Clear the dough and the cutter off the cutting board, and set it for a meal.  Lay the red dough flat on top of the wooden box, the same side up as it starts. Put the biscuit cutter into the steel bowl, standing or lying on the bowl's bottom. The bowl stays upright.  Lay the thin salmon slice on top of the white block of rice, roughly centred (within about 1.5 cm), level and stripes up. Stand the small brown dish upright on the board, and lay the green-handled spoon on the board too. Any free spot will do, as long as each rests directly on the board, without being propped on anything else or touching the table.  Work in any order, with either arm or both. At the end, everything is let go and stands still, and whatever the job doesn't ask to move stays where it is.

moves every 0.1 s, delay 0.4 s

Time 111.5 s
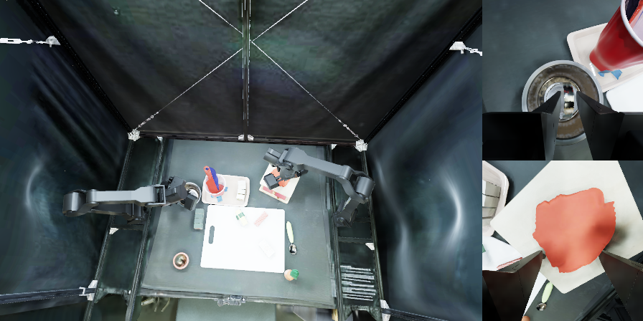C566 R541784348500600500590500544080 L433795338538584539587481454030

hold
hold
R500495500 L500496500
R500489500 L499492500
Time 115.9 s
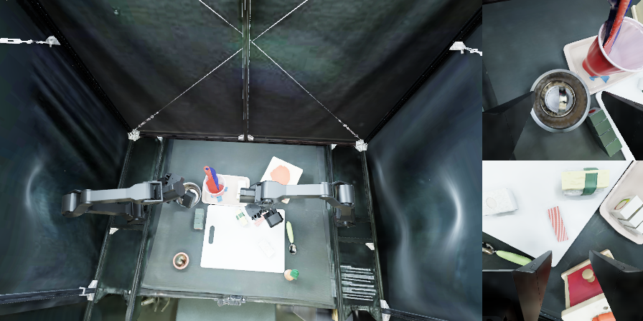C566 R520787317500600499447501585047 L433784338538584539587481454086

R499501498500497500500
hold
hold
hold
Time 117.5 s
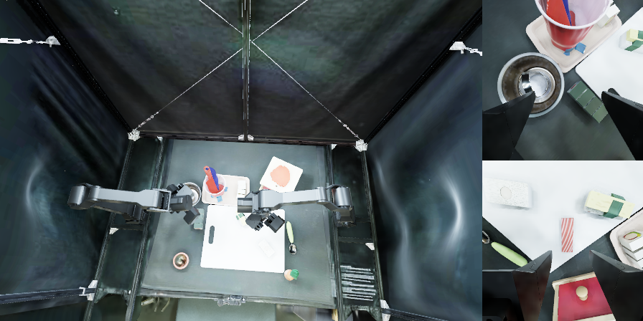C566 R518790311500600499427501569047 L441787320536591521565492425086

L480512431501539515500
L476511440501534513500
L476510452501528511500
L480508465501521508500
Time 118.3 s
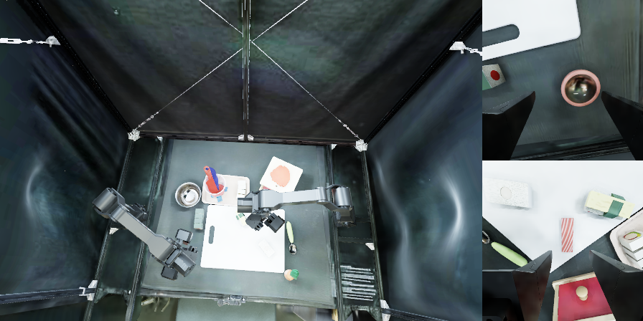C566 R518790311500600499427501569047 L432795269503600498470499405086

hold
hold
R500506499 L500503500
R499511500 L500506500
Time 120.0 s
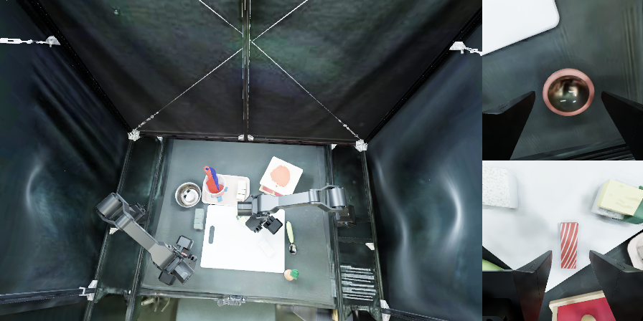C566 R518804311500600499427501569047 L429804265500600498463498407086

R501506500 L500503500
R500503500500500500495 L500501500500500500495
R501502500500500499495 L500501500500500500495
R501501500500500499490 L500501500500500500490
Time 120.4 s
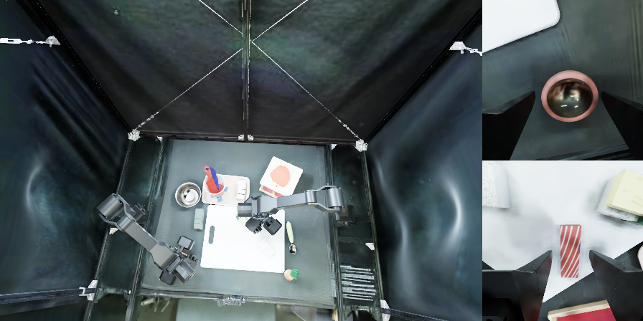C566 R518809311500600499427501569047 L429806266500600498463498407086

R501500500500500500490 L500500500500500500490
R500500500500500500495 L500500500500500500495
R501500500500500500490 L500500500500500500490
R500500500500500500490 L500500500500500500490
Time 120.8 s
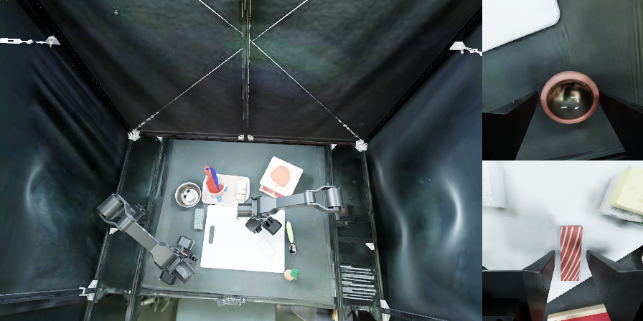C566 R518810311501600499427501569039 L429807266500600498463498407077

R500501500500500500490 L500500500500500500490
R500500500500500500490 L500500500500500500490
R500500500500500500495 L500500500500500500495
R500500500500500500490 L500500500500500500490
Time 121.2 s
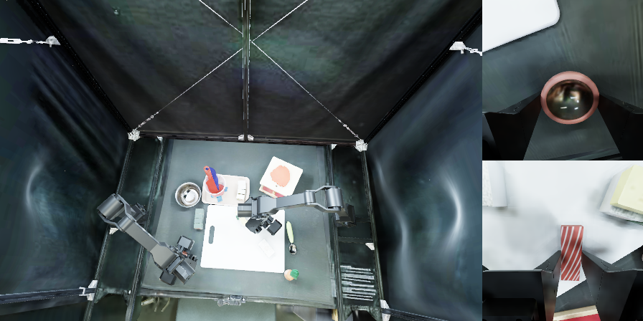C566 R518810311501600499427501569023 L429807266500600498463498407064

R500500500500500500495 L500500500500500500495
R500500500500500500495 L500500500500500500495
R500497500500500500495 L500495500500500500495
R500494500500500500505 L500489500500500500505
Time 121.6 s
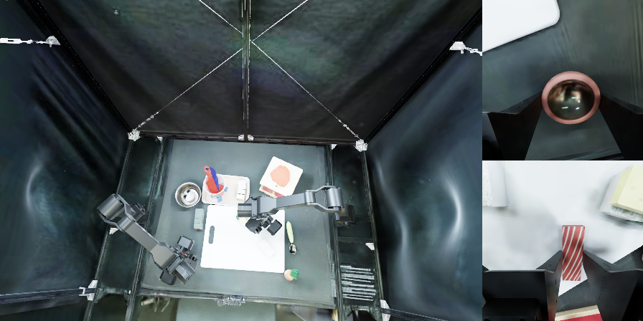C566 R518810311500600499427501569021 L429807266500600498463498407062

R500493500 L500486500
R499492500 L499486500
R500492500 L499486500
R500492500 L500486500
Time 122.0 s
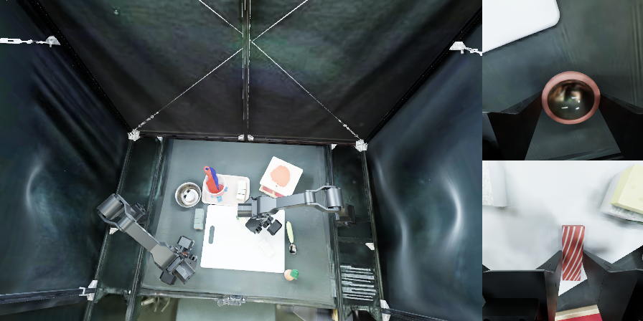C566 R518810311501600499427501569021 L430806265500600498463498407063

R500492500 L500485500
R499492500 L500486500
R499491500 L501486500
R500492500 L501486500
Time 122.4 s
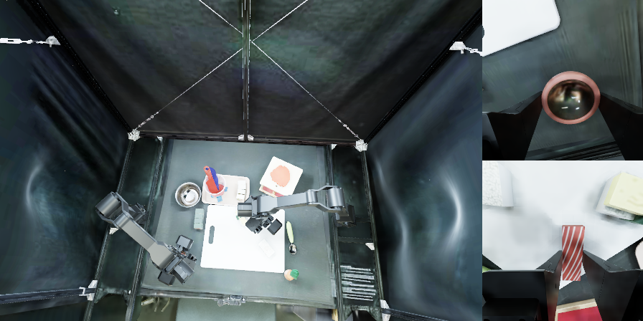C566 R518807311501600499427501569021 L429801266499600498463498407063

R500495500 L500491500
L500496499
hold
hold
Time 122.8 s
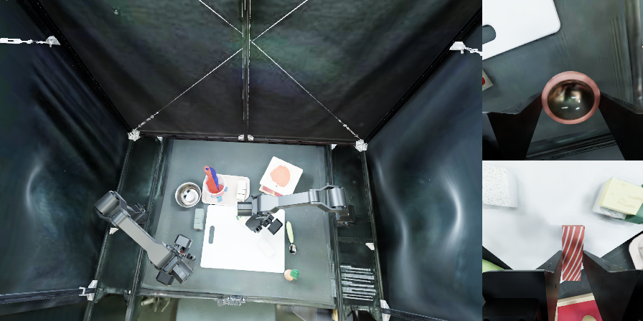C566 R518803311501600499427501569021 L429795266499600498463498407063

hold
hold
R499499499500498500500
R499498494500493500500
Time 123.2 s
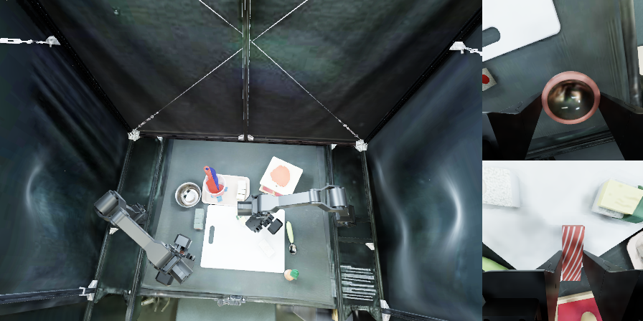C566 R518803311501600499427501569021 L429794265500600498463498407063

R500497488500486500500
R501496482500478500500
R501495479501472500500
R501494475501468500500
R502493472500465501500
R503492471500463501500
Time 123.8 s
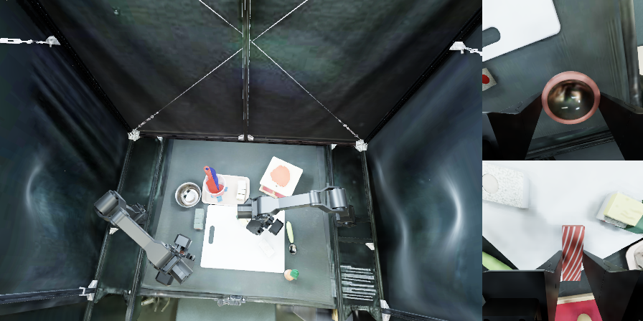C566 R518802308501600499419501559021 L429794265500600498463498407063

R505492471501461500500
R506492470501461500500
R506492472500463500500
R506492474500466500500
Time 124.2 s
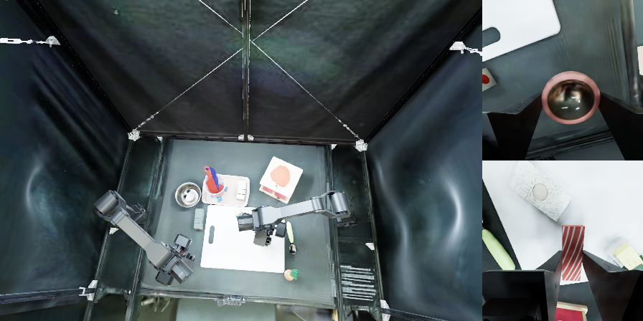C566 R518799298501600499402501517021 L430793265500600498463498407063

R507493477500470500500
R506495480500475500500
R505496486500482501500
R503498492500489501500
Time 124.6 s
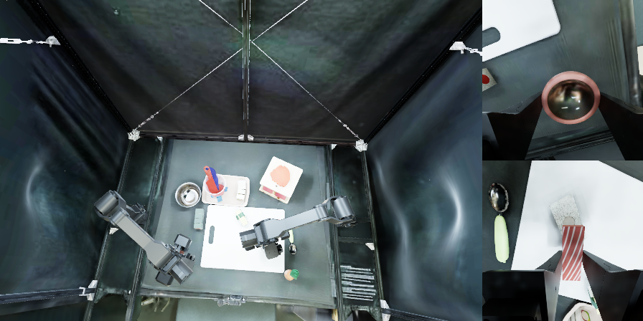C566 R520796287502600500406501465022 L430793265500600498463498407063

R502500497500495500500
hold
hold
hold
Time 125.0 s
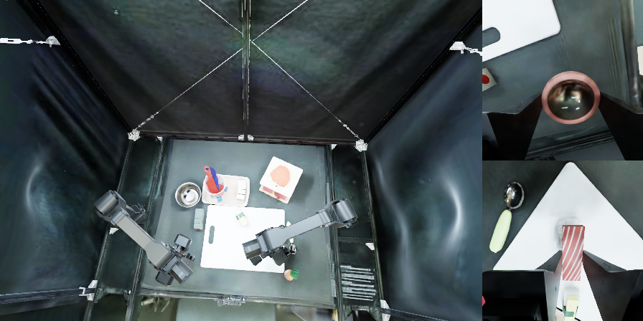C566 R522794280501600500421501438022 L430793265500600498463498407063

hold
L504500502500497500500
L515498507500488500500
L531497515500477500500
L545496523500466501500
L554495533499458501500
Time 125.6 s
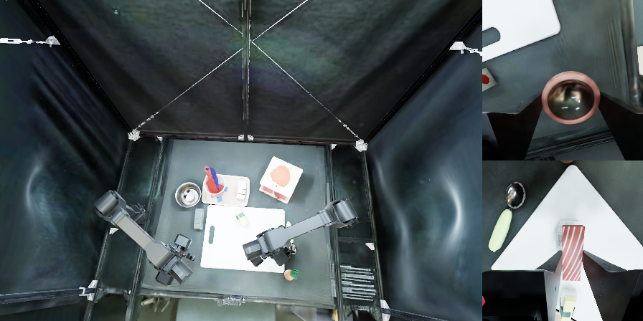C566 R522794280501600500423501436022 L430793265500600498463498407063

L558496544499453500500
L556497553499451500500
L552498560499452500500
L544499562499455500500
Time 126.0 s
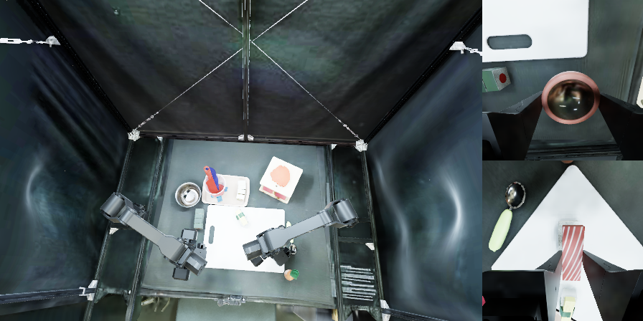C566 R522794280501600500423501436022 L443792272500600498498498400063

L534500558499461500500
L523501546499470501500
L513501529500482501500
L505501511500494500500
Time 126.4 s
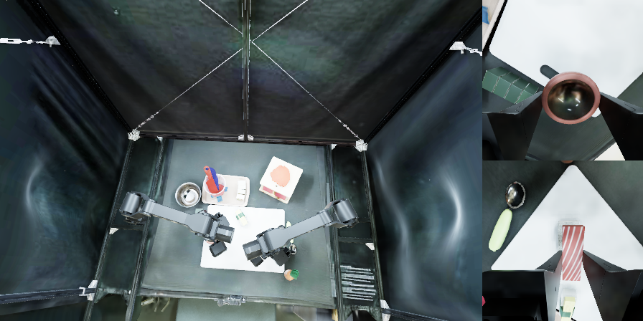C566 R522794280501600500423501436022 L465791293502600498561497421063

L501501502
hold
hold
hold
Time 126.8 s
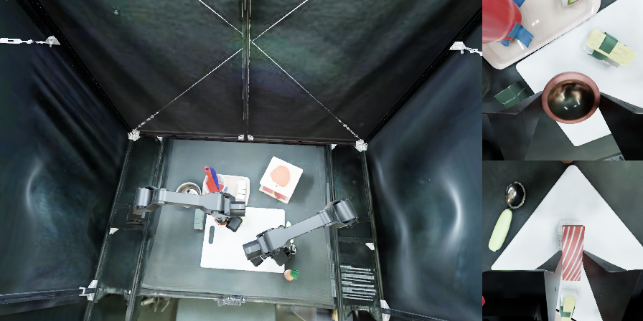C566 R522794280501600500423501436022 L474792309502600499585498447063

R500504500 L500506500
R500508500 L500512500
R501511501 L499514500
R501511501 L500514500
R500511500 L500514500
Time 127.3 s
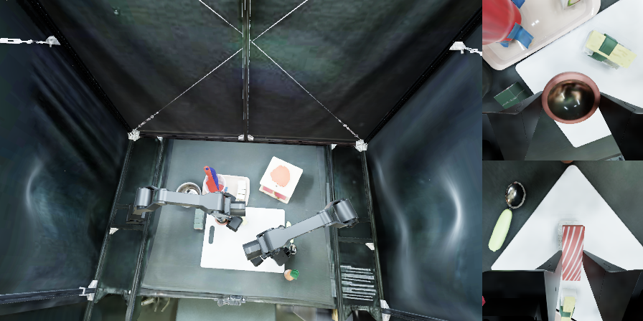C566 R522794280501600500423501436022 L474792309502600499585498447063

R500511501 L500515500
R500511501 L500515500
R501511500 L500514499
R501510500 L500512499
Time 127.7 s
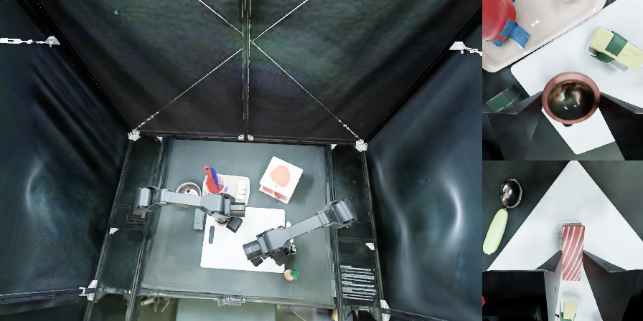C566 R522798280501600500423501436022 L474797309502600499585498447063

R501509500 L500510500
R500506500 L499508500
R500504500 L500506500
R501502500501500500526 L500504500500500500524
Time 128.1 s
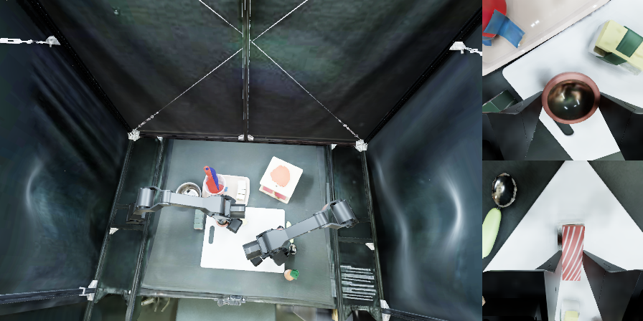C566 R522802281501600500423501436022 L474802309502600499585498447063

R501501501501500500526 L500501500500500500524
R500500500500500500517 L500501500500500500516
R500500500
hold
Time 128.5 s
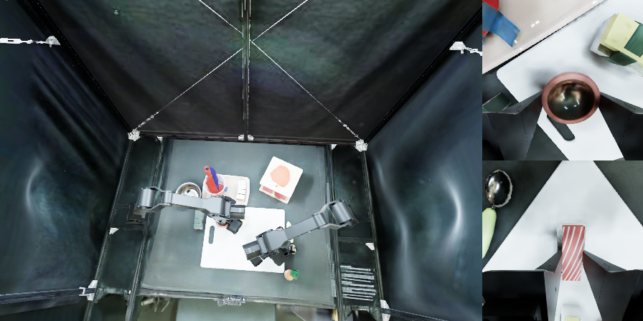C566 R522804281501600500423501436026 L474805309502600499585498447067

hold
hold
hold
R500496500 L499495500
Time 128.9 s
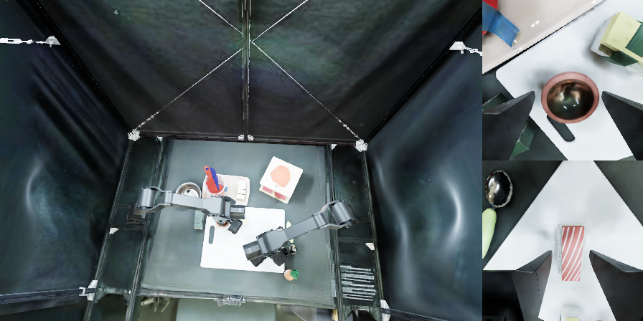C566 R523805280501600500423501436048 L473805309502600499585498447086

R500492500 L500489500
R499490500 L500486500
R500490500 L500486500
R500491500 L500486500
R499490500 L500486500
R500491500 L500486500
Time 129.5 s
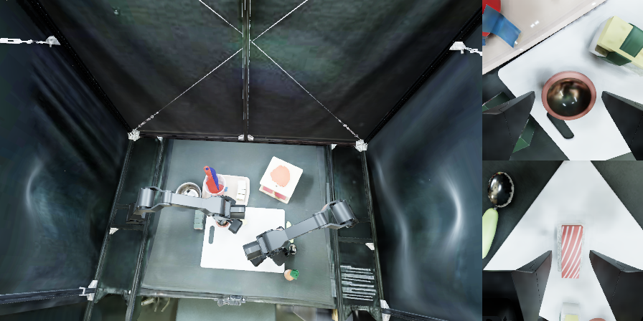C566 R522803280501600500423501436048 L474803309502600499585498447086

R499490500 L500486500
R500494500 L500491500
R499497500 L501496500
hold
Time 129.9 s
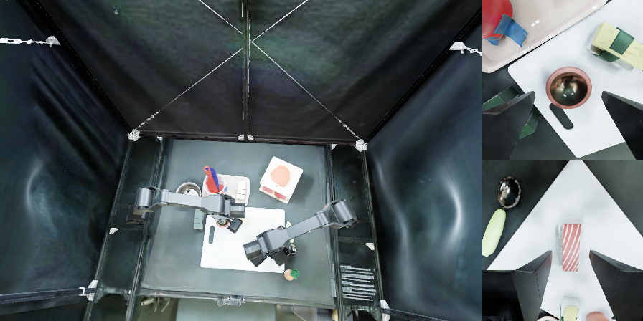C566 R523799280501600500423501436048 L473798309502600499585498447086

hold
L498495500500501499500
L491484499502505497500
L481470499505510495500
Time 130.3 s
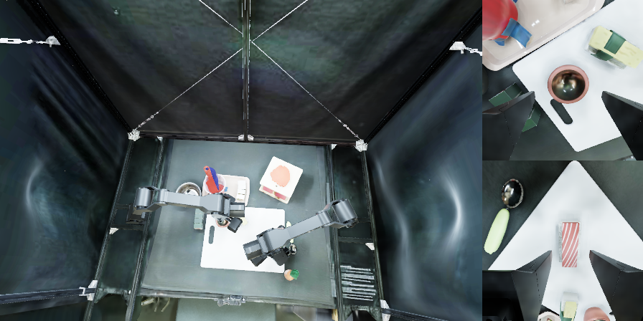C566 R523797280501600500423501436048 L473795309502600499585498447086

L471461499507515493500
L464457500509518491500
L459458502510519491500
L459463503509518491500
L461471505509515492500
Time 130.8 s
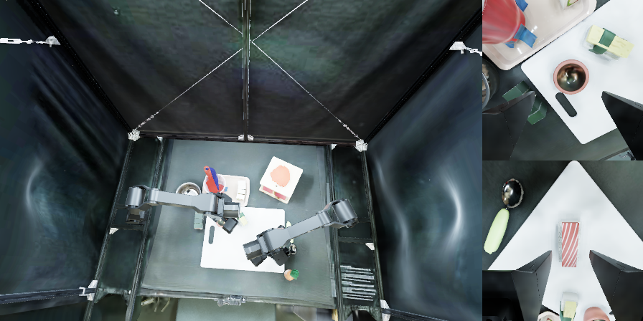C566 R522797280501600500423501436048 L469787308507600502579495439086

L469480504507511494500
L480488503505507497500
L492495502502503499500
L498499501
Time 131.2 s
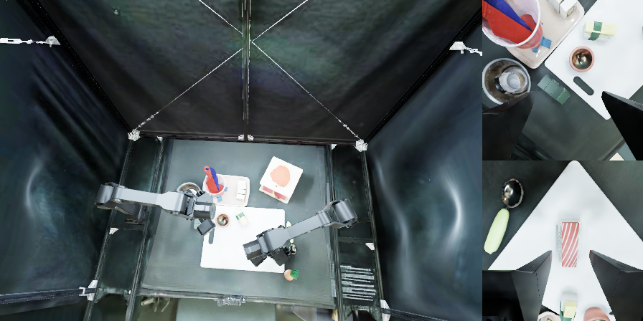C566 R522797280501600500423501436048 L453771309521597510561495421086

hold
hold
hold
R503499502500502500500
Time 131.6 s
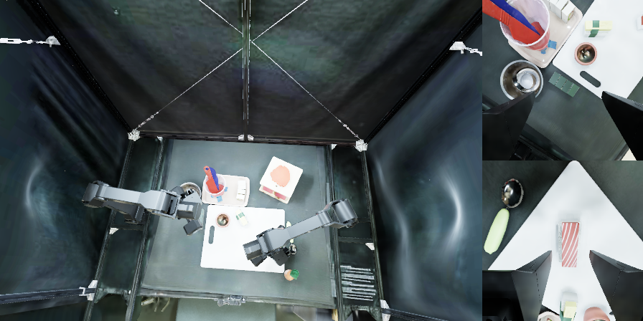C566 R522797280501600500423501436048 L446766310526596514553497415086

R513499509500508500500
R525499519500516499500
R536500525500523499500
R542502527500526500500
R545505526500526500500
R542508523500524499500
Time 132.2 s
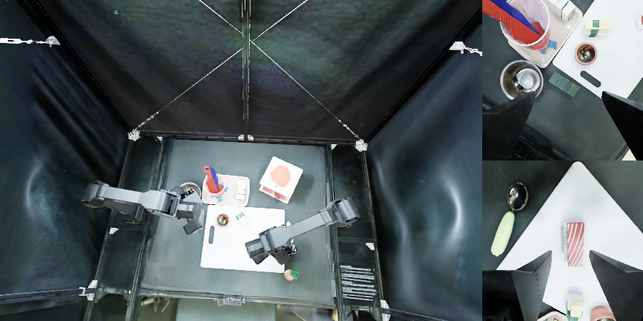C566 R526797283501600500419501442048 L446766310526596514553498415086

R535508518500520499500
R522506511500513500500
R509503505500506500500
hold
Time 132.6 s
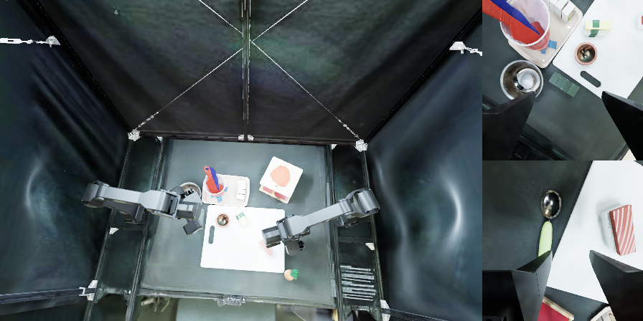C566 R543797293501600500404501473048 L446766310526596514553497415086

hold
hold
hold
hold
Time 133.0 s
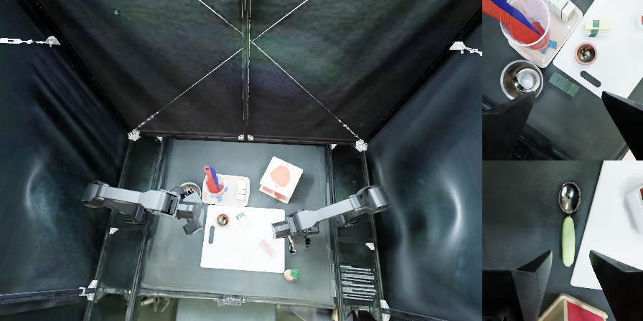C566 R550799296502600499401501488048 L446766310526596514553498415086

R500505500
R500511500500499500500
R501515500
R501515500
R500514500
R500513500500499500500
R500509500
